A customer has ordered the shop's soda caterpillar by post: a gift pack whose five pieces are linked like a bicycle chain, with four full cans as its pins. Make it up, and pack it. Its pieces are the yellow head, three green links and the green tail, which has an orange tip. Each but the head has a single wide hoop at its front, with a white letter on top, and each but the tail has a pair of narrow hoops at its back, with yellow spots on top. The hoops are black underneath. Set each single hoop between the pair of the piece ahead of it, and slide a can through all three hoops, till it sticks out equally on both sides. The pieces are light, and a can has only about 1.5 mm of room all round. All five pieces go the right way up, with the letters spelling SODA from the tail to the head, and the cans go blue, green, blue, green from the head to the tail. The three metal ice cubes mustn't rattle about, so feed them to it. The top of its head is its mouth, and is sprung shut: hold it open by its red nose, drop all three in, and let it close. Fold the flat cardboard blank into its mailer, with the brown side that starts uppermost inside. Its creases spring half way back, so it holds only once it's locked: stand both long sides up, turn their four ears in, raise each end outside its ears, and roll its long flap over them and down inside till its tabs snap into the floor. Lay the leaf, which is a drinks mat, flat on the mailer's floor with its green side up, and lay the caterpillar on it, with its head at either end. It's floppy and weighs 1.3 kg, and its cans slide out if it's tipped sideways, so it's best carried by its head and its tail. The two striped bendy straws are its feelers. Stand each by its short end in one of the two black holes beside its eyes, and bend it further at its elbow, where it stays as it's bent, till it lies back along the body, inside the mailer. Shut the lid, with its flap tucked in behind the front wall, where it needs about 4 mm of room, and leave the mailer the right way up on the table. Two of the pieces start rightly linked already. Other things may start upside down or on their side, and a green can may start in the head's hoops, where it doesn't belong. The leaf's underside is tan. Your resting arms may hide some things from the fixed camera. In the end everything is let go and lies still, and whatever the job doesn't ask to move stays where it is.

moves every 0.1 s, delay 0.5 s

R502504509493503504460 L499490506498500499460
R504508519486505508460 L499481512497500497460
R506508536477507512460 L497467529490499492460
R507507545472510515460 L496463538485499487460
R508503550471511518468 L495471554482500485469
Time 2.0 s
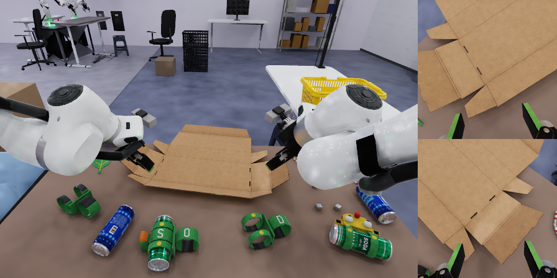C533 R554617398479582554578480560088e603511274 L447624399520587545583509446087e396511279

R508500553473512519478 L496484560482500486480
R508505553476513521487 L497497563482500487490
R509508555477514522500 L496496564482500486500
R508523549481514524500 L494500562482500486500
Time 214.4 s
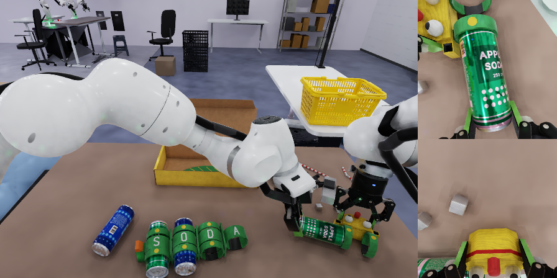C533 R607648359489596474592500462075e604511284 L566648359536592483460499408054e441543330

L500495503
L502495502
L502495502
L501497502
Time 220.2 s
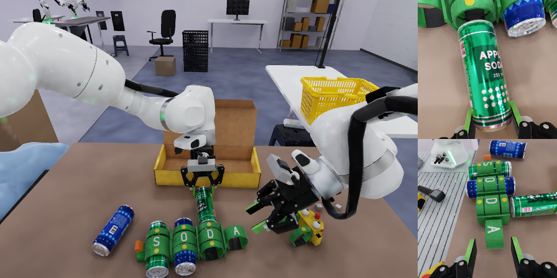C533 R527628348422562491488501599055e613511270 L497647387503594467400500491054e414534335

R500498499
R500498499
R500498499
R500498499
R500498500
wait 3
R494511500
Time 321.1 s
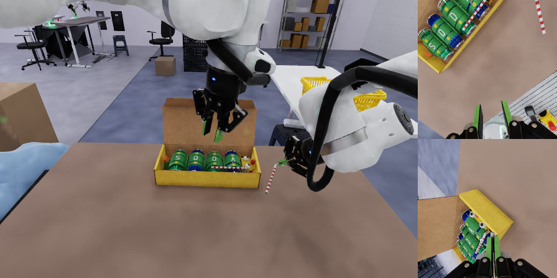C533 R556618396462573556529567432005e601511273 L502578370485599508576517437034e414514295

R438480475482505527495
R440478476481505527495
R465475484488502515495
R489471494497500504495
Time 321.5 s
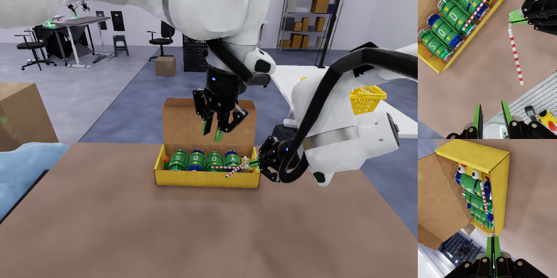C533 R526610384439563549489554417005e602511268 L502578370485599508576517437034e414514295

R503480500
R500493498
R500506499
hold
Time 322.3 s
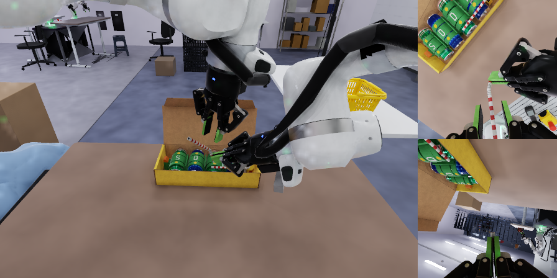C533 R504597374423550539470526408005e604511265 L502578370485599508576517437034e414514295

L497508502
L493517504
L494520504
L497517501
L499512500
L498514501
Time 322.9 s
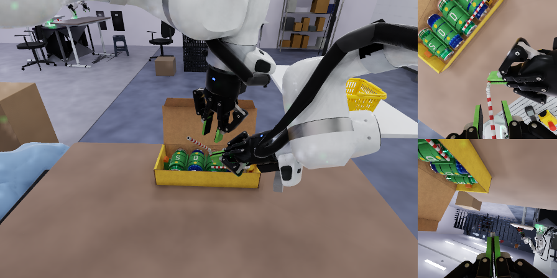C533 R504596374422549539470526408005e604511266 L502578370485598508576517437034e414514294

L498511501
L499507501
hold
L500500500
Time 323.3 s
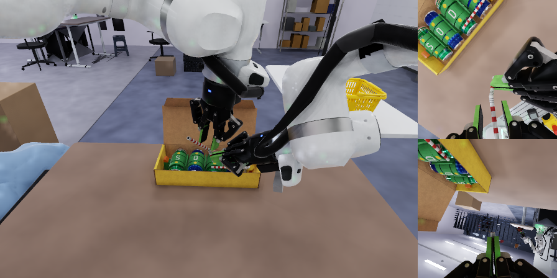C533 R504597374422549539470526408005e604511266 L500585371484598508575517437034e414514294

L500500500500501499466
L500500500500501499466
L500501500500500500470
L500501500500500500480
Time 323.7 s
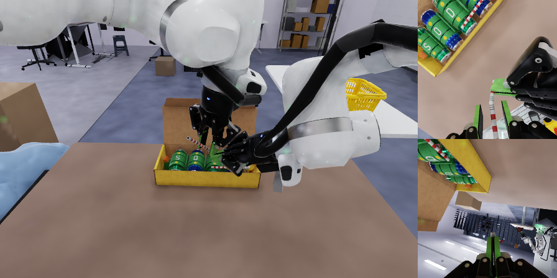C533 R503597374422549539470526408005e604511266 L500588371484598508576517437034e414514293

L500501500500500500491
L500500500500500500494
L500500500500500500494
R500500500500500500522 L500500500500500500494
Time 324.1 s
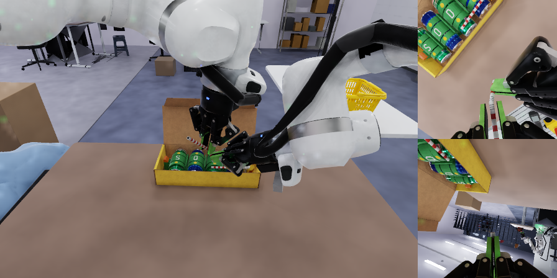C533 R503597374422549539470526408005e604511266 L500588371485599508575517436014e414514293

R500500500500500500522
R500500500500500500521
R500500500500500500511
hold
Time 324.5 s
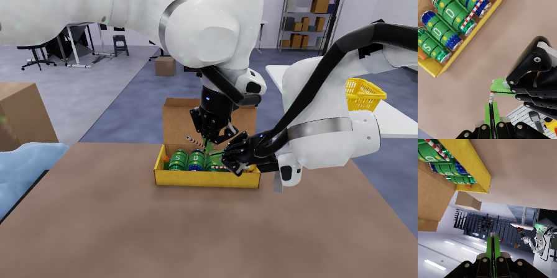C533 R503597374422549539470526408005e604511266 L500588371485599508575517436006e414514293

hold
R510494495
R521487489
R536480503501496502500
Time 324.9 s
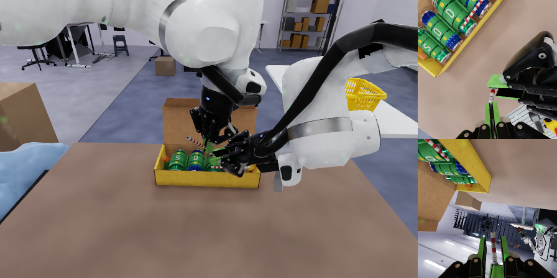C533 R503597374422549539470526408026e604511266 L500588371485599508575517436006e414514293

R543479521502492505500
R541487549503489507513 L505500507500504498494
R533493559504488508513 L510499515501508496494
R525497563505488508511 L520511535502519493494
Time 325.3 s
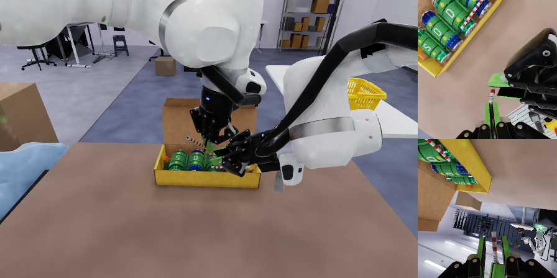C533 R506595374423549539470526408027e606511265 L500588371485599508575517436006e414514293

R527497562506488509500 L527522550504529491494
R529496560507488510500 L531531557505532492494
R528498560507489510500 L528529556507531496494
R527502562507490511500 L529525553508530503494
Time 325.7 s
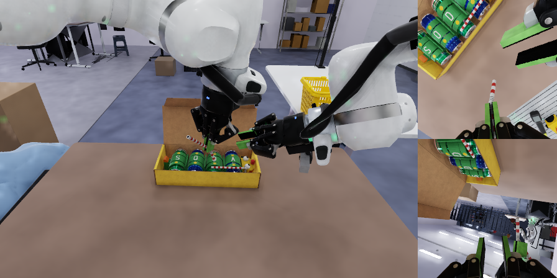C533 R522588385415542532478528406034e611512265 L501588373487599509573516433006e414514295

R527503561507490512500 L530525554508530507494
R529505562508491513500 L530526556507529514494
R529508562508492512500 L529525556507528518494
R523508553507494511500 L528522551505525522494
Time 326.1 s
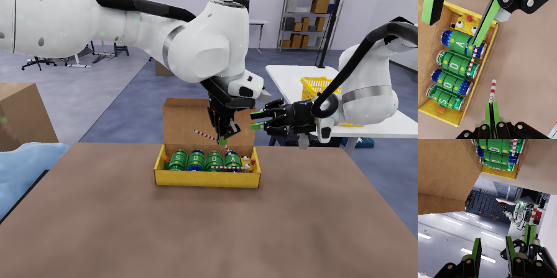C533 R534587410406528520490534406040e603513292 L511597392503598517542515410006e415518308

R510502528504497506500 L518513530503515515494
R509500523504497505500 L514511528502512514494
R505496513503499503500 L509506522502512512494
R506499511501499503500 L511517520501509511494
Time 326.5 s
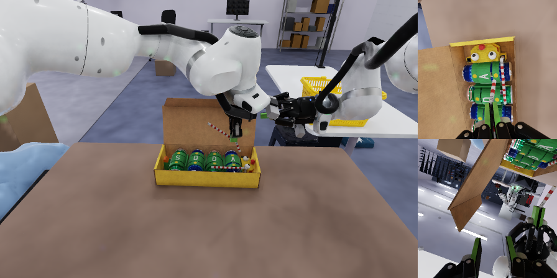C533 R546590435401511510496542409040e599526323 L522608415499596527496527404006e422532329

L512524516501508509494
R498494500 L506520512500504505494
R500497501 L503516504e510515498
L501506499
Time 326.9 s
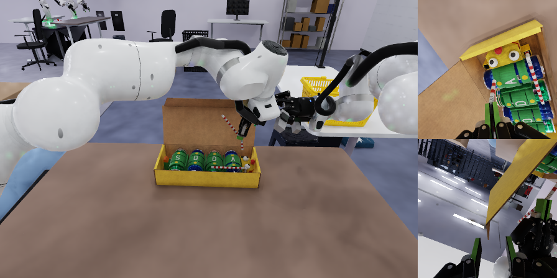C533 R551593448400502505497547412040e601539338 L529615428485593533466527410006e439551337

R501498500
R501497500 L501499499
R501497500 L502502498
R500498500 L502502498
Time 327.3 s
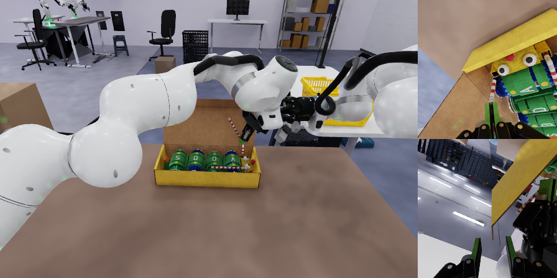C533 R552593449400501504497547412040e602542340 L532624434478591535457523413006e451567338

L502500499
L502500499
L502500499
R501498500 L501501498
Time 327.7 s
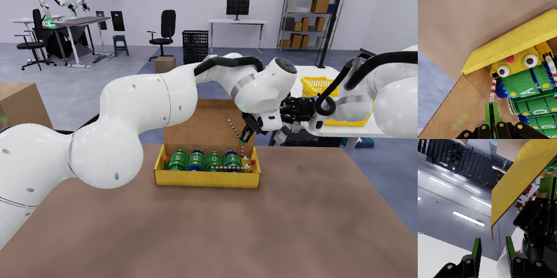C533 R552593449400501504497547412040e602542341 L532624434479591535457523413006e451567337

L501501498
L501501498
L502500499
L502500499
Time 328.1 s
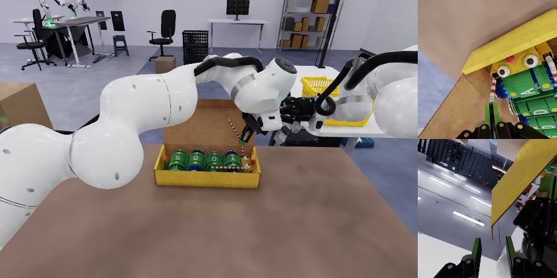C533 R552593449400500504497547412040e602542340 L532624434479591535457523413006e451567337

L502500499
L502501499
L502501499
L502504498501499501494
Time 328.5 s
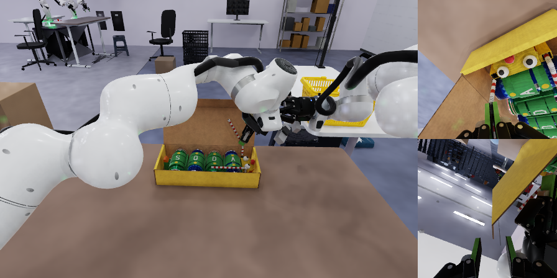C533 R552592449400500504496547412040e603542340 L532624434478591535457523413006e451567337

L503506497502498501494
L503505497
L503505499
L501506501
L501508500
L502508499
L501507500
L501507499
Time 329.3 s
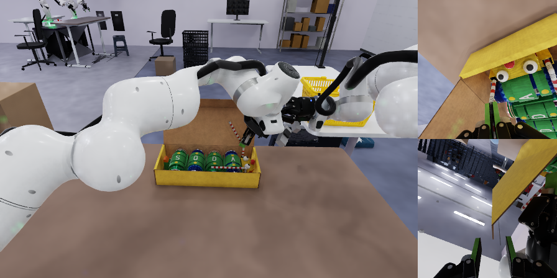C533 R552592449400500504496547412040e603542340 L533626433477591536458524412006e452568337

L501508499
L502505499
L502505499
L501506499
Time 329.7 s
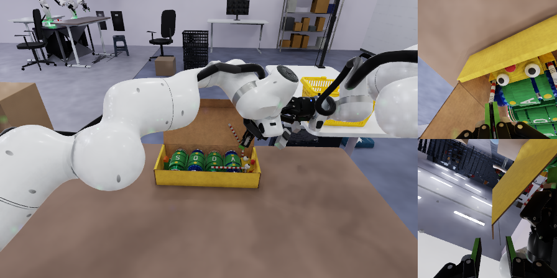C533 R552592449400500504496547412040e603542340 L533629434477591536458524412006e451568337

L501509499
L501509499
L502506499
L502503499
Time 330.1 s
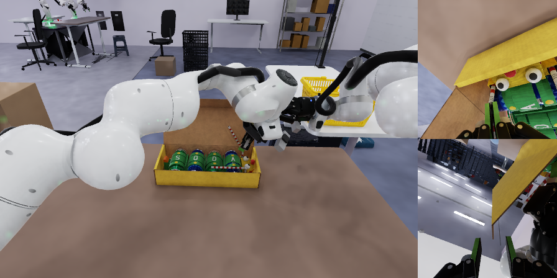C533 R552592449400500504496547412040e603542340 L533631434477591536458524412006e451568338

L502501499
L502501499
L502501499
L502501499
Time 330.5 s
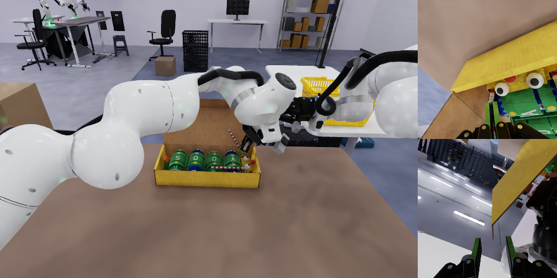C533 R552592449400500504496547412040e603542340 L532634434477591536458524412006e450568338

L502501499
hold
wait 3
L500502501500500491494
L500502500500500487494
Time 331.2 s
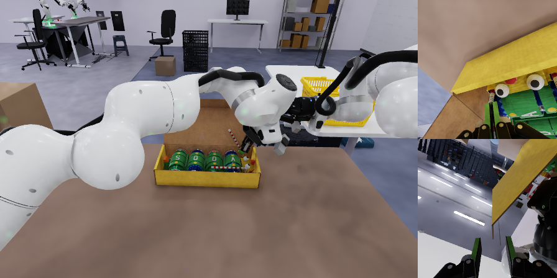C533 R552592449400500504496547412040e603542340 L533634434477590536458524413006e449566339

L495503499499501478494
L495503498499500473494
L495503498500501470494
L495503498500501470494
L498502497500501470494
L498502497500501470494
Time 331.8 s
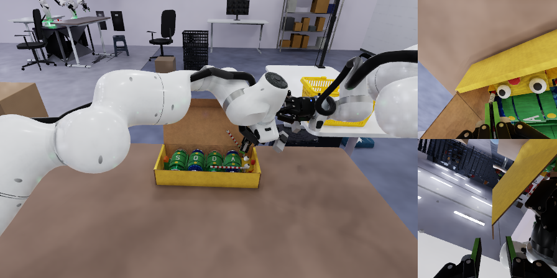C533 R552592449400500504496547412040e603542340 L534634434490593536462530412006e442560341

L497502498500501471494
L499502498500501471494
L500502498500501470494
L499502498500501483494
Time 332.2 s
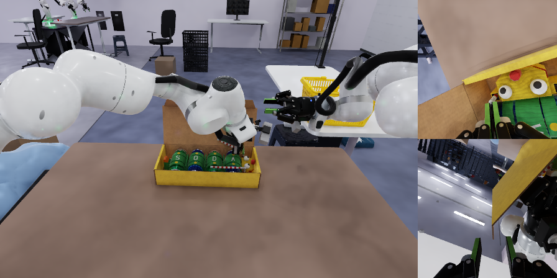C533 R552592449400500504496547412040e603542340 L533635434529589536478543412006e422548345

L498502499500501496494
L498503498499500505494
L498502499
L498502499
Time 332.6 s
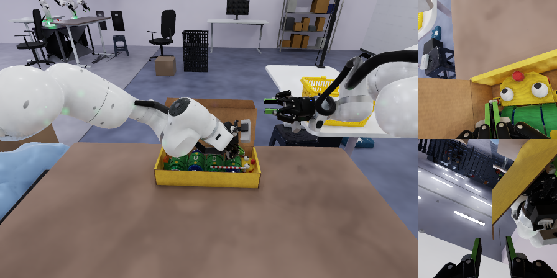C533 R552592449400500504496547412040e603542340 L533636434568564536501547412006e410552351

L499502499
L499502499
L499502499
L499502499
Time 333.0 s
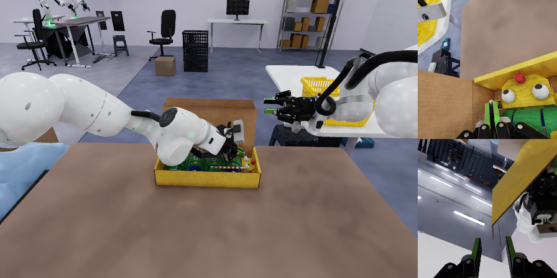C533 R552592449400500504496547412040e603542340 L533636434570562535502547412006e407556354

L499502499
L499502499500500500514
L499502499500500500507
L499502499500500500506
L498504498
L498502499
L498502499
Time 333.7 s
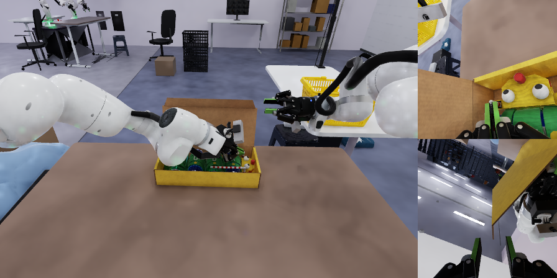C533 R552592449400500504496547412040e603542340 L533636434571561535502548412006e407556354

L498491499
L498480499
L488468490498493504500
L476464481497486508500
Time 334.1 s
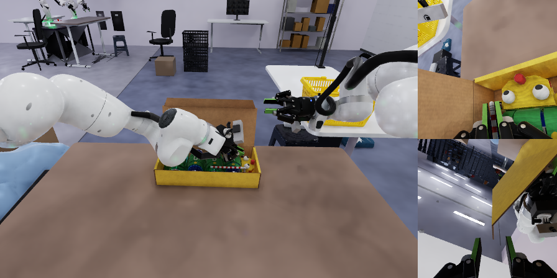C533 R552592449400500504496547412040e603542340 L533635434571561535503548412012e406555353

L466469467496479510487
L464477462494476509488
L460490460492475506491
L458492460490475504500
L455490459487475502500
